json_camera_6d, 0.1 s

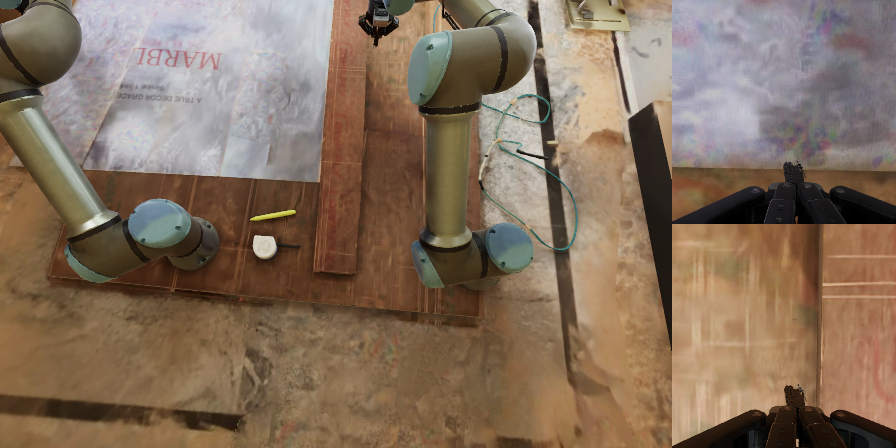R 132 -606 1178, -1 29 96, -100 -6 1, 1. L -926 -618 1161, -15 28 95, -8 95 -29, 0. Camera 997, 1 -29 -96
{"right": {"position": [0.132, -0.606, 1.178], "rotation": [-0.065, 0.953, -0.294, -0.998, -0.065, 0.009], "gripper": 0.001}, "left": {"position": [-0.926, -0.618, 1.161], "rotation": [0.986, 0.117, 0.119, -0.078, 0.954, -0.291], "gripper": 0.000}}

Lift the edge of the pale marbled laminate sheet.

{"right": {"position": [0.133, -0.608, 1.166], "rotation": [-0.065, 0.954, -0.292, -0.998, -0.066, 0.008], "gripper": 0.000}, "left": {"position": [-0.933, -0.618, 1.172], "rotation": [0.986, 0.117, 0.119, -0.078, 0.953, -0.292], "gripper": 0.000}}
